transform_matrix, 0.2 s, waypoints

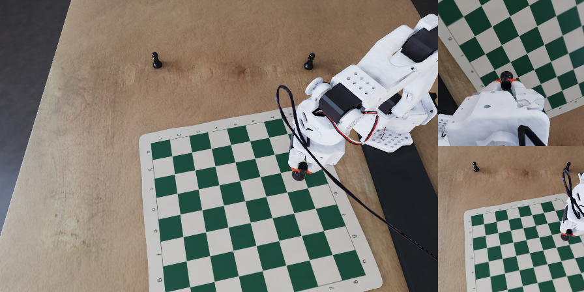R 172 100 79, 2 1 -100, 95 -31 2, 12. Camera 293 285 493, 0 -48 -88, -100 5 -3
matrix: 0.313 0.949 0.020 0.172 0.949 -0.314 0.012 0.100 0.018 0.015 -1.000 0.079; gripper: 0.012

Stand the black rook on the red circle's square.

matrix: 0.312 0.950 0.016 0.170 0.950 -0.312 0.010 0.101 0.015 0.012 -1.000 0.080; gripper: 0.006
